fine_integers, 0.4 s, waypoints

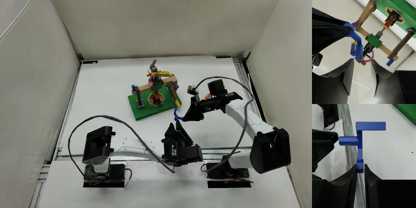R 209 -100 187, -3 91 -41, 88 -18 -45, 11. L 166 -50 206, 86 -20 -48, -17 77 -62, 30. Camera -191 23 964, 53 2 -85, -1 -100 -3
20931,-9969,18729,-17610,-10648,-6552,1084,16597,-4991,20584,-5784,20488,-6109,2962

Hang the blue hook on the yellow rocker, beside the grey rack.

20946,-10056,18766,-17699,-10623,-6582,0,17249,-5103,21122,-5634,20035,-5798,2968
